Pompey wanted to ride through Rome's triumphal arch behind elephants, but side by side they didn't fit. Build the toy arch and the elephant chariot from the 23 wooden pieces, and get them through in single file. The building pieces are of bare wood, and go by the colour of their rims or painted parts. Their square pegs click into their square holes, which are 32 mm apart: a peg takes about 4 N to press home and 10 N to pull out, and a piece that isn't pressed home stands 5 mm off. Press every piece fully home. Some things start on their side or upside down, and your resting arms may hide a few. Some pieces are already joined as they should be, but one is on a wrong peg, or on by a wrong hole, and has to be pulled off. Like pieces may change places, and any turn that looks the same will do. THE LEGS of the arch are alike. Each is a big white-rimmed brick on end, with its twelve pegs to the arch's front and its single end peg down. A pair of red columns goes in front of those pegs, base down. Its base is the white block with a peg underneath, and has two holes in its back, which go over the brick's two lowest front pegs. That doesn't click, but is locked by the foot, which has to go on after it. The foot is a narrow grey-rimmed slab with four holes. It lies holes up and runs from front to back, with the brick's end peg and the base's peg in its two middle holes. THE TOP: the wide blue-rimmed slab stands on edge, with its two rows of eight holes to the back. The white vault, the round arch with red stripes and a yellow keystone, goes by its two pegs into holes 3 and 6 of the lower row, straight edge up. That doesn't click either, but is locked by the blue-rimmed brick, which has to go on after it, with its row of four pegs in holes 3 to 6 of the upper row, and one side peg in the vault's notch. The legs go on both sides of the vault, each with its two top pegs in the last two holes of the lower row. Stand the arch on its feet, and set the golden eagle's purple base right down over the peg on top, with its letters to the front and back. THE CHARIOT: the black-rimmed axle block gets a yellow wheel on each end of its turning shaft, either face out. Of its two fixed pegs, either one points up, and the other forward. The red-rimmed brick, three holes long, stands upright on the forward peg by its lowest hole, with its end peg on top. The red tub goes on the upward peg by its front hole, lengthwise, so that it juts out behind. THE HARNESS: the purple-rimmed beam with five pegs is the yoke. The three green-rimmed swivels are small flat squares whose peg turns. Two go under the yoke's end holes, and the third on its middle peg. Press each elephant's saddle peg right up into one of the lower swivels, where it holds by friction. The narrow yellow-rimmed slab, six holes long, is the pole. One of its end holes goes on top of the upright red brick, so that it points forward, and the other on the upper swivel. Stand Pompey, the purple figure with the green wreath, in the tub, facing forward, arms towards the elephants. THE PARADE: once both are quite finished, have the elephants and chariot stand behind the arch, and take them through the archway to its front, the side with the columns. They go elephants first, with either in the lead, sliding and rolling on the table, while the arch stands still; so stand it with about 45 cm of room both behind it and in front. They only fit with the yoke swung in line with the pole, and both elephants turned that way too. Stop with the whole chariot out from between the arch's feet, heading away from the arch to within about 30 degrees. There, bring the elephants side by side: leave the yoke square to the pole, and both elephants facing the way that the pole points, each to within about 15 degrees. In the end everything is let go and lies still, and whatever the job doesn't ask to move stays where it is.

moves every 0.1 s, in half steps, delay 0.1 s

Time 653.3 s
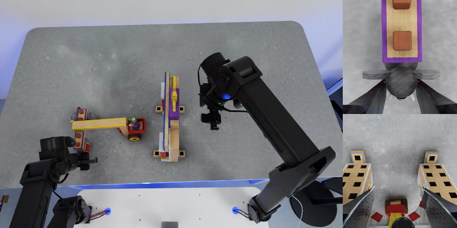C567 R523668322474597500498500400052 L415703293501594534600499501034

L481500502501548504490
L478500506501548504490
L478500506501548504490
L478500508501550506490
L479500510501550506490
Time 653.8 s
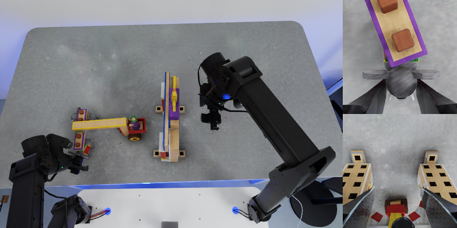C567 R523668322474597500498500400052 L412703293514594532594498466034

L479500510501548504490
L481500512503548505490
L483500513503548505490
L483502513503548503490
L487502514502548500490
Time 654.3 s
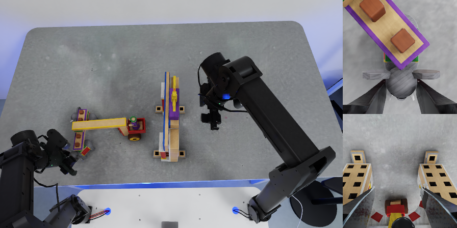C567 R523668322474597500498500400052 L408703295523594525576499435034

L488500516502548502490
L490500518503548503490
L490502518504548501490
L492502517502548500490
L494500519502548500490
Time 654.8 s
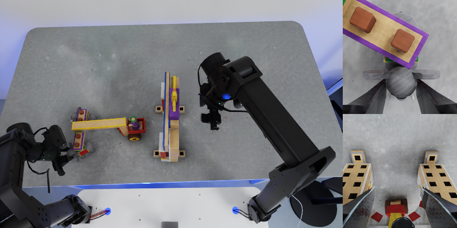C567 R523668322474597500498500400052 L405703298530594515548499412034

L495500513502530500490
L497500514502530498490
L499500516502534498490
L499500514502530500490
L501502515502530498490
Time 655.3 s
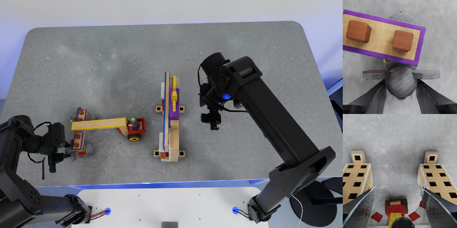C567 R523668322474597500498500400052 L404703301533594507522499403034

L501500516502534498490
L499500514502528498490
L502500511502516498490
L501500506502506498490
L501500506
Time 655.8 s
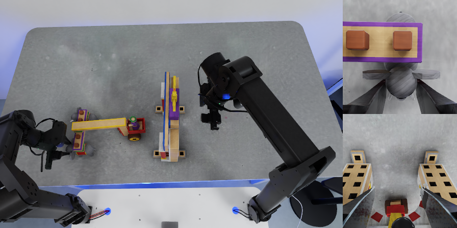C567 R523668322474597500498500400052 L404703303534594501504499400034

L501500506
L501500506
L501500506
L501500504
L501500504
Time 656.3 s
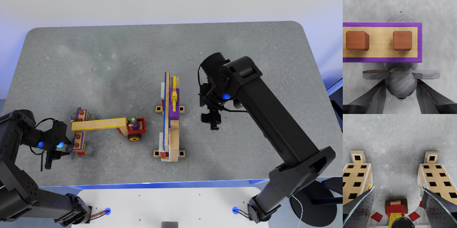C567 R523668322474597500498500400052 L404703303534594500503499400034

L501500504
L501500504
L501500504
L501500504
L501500504
L501500504502500500516
L501500504502500500516
L499500504500500500513
L503498484492500498500
L504498482492500498500
L503498484494500499500
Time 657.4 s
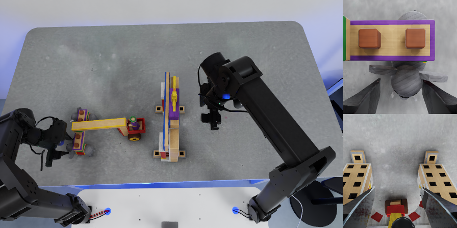C567 R523668322474597500498500400052 L403704305534594504503503400047

L502500490
L498492491
L495486493
L484448497498498500500
L471416500500496500500
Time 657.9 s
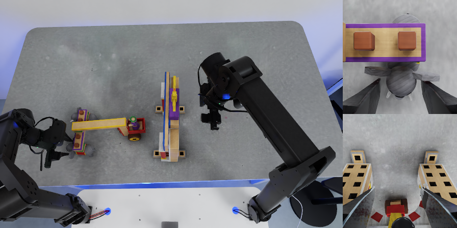C567 R523668322474597500498500400052 L403701304535594502503500400047

L489412506503482495500
L512428509503472486500
L528438514505464478500
L529442518507462477500
L531442519507460477500
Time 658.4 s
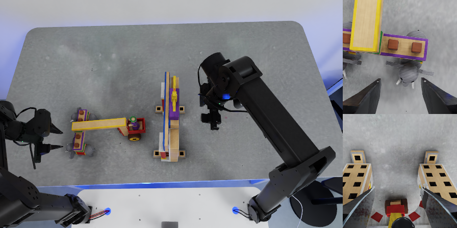C567 R523668322474597500498500400052 L403684307541591511520503402047

L530442521505462477500
L531440519503462474500
L531440517504464472500
L520460512504476480500
L509482508502488490500
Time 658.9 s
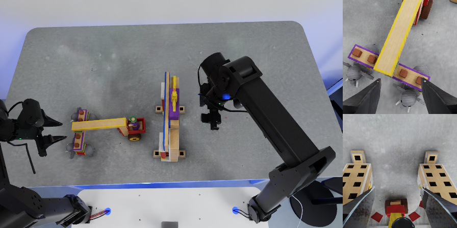C567 R523668322474597500498500400052 L410671310551582526545501411047

L499496504
L499496504
L499498504
L499498506
L497498505
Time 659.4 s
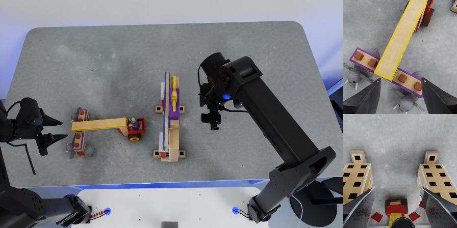C567 R523668322474597500498500400052 L411670310552581528548499412047

L497498503
hold
hold
hold
hold
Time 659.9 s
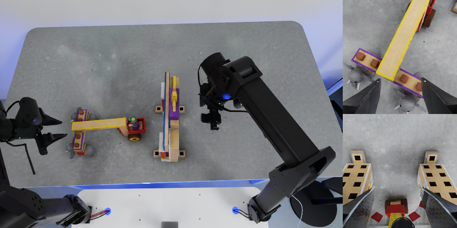C567 R523668322474597500498500400052 L411670311552581529549500413047

hold
hold
hold
hold
hold
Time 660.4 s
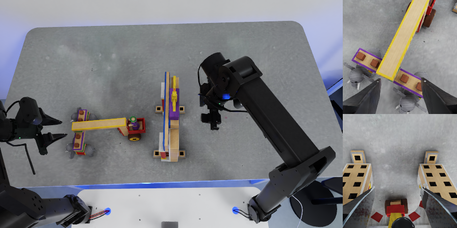C567 R523668322474597500498500400052 L410670311552581529549500413047

hold
hold
hold
hold
hold
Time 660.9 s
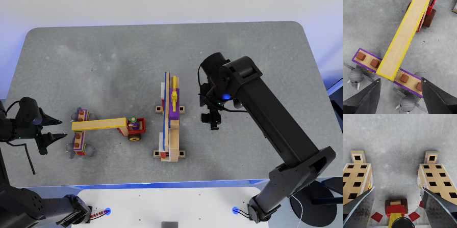C567 R523668322474597500498500400052 L410670311552581529549500413047

done
